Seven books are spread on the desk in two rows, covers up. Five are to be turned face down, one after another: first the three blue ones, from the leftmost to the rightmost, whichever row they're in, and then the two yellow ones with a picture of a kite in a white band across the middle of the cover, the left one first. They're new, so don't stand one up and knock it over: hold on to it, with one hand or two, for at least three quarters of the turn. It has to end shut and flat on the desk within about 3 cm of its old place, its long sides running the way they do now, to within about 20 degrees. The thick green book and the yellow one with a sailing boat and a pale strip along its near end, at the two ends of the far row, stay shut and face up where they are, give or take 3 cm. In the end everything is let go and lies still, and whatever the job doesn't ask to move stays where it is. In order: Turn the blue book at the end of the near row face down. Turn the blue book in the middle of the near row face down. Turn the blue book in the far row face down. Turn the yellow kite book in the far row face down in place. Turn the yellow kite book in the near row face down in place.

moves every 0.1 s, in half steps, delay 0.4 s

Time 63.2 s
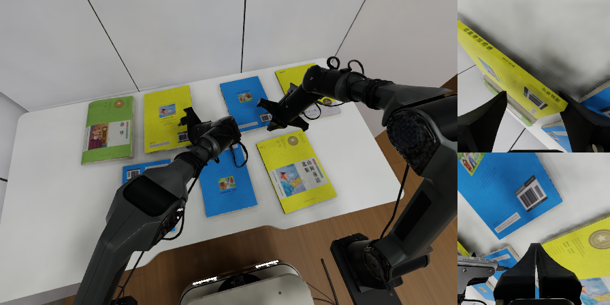C567 R532654340464593503587535465000 L462660334441573534528558423069

L550478523511516490500
L550478523511516490500
L550478523511516490500
L546480524511516490500
L536484521510512492500
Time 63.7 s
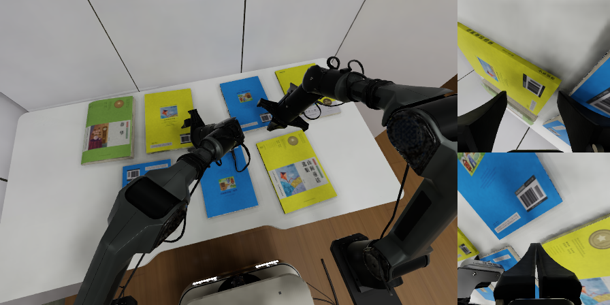C567 R532654340464593503587535465000 L464660332441574532523554419070

L520488519508508494500
L505490514505504497500
L498492510
L494496507
L493498504
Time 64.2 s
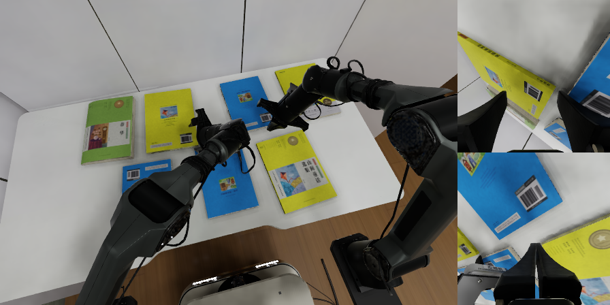C567 R532654340464593503587535465000 L471659333446575537519555419070

L493498504
L495500503
hold
hold
hold
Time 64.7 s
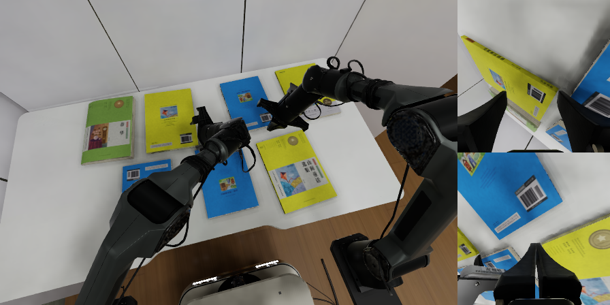C567 R532654340464593503587535465000 L471658334447575539519556419070

hold
L488480507504488491500
L474460514509478482500
L449454524512464470492
L424454530514452462492
L401474535513444456480
L390494534514442454483
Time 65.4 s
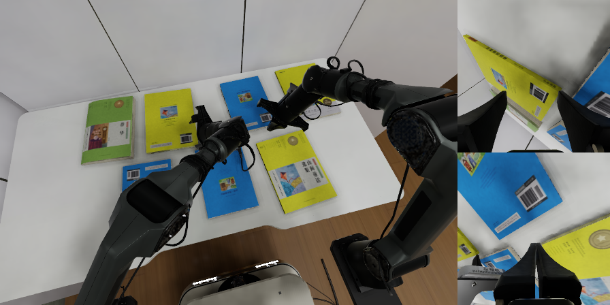C567 R532654340464593503587535465000 L471656335448575540521556420070

L386514533515440450473
L386524533515438448480
L391536530518436447474
L394542529518436447482
L407552524517438449485
